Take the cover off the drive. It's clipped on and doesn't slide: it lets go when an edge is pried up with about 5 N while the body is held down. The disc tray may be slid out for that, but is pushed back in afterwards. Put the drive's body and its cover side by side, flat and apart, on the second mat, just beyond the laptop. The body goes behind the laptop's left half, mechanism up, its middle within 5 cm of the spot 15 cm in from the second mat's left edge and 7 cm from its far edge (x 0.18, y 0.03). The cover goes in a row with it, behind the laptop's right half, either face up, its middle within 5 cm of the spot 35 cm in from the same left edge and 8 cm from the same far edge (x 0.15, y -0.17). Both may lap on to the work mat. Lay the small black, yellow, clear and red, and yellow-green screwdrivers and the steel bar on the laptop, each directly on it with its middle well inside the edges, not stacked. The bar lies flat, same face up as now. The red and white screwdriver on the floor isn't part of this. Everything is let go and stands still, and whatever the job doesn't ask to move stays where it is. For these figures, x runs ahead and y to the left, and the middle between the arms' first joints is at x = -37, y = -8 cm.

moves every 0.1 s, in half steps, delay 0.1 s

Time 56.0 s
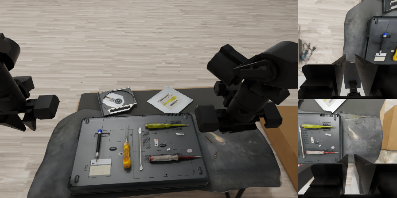C544 R553613335498598520600501508015 L423612334501600501600499510022

R512496498
hold
hold
hold
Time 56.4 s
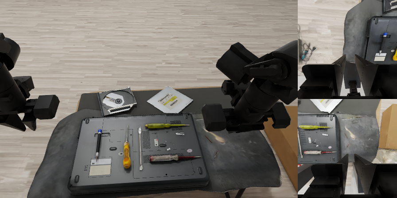C544 R555612334498598520600501507015 L423612334501600501600499510022

hold
hold
hold
hold
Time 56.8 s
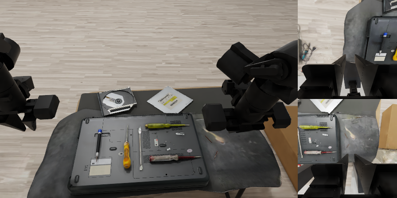C544 R555612334498598520600501507015 L423612334501600501600499510022

hold
hold
hold
hold
